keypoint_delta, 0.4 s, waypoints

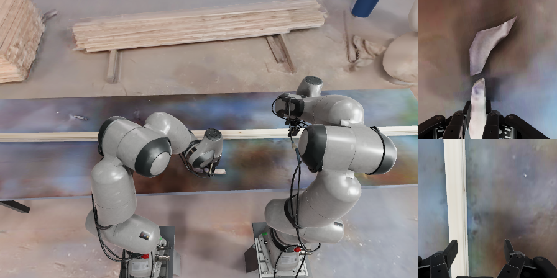R 416 1012 696, 0 100 0, 2 0 -100, 70. L 15 1156 526, -1 100 -1, 12 2 99, 24. Camera 1178, 0 85 53, 100 0 0

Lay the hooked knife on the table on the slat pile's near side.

R500500500501500505500499496 L513505508498499478504501526
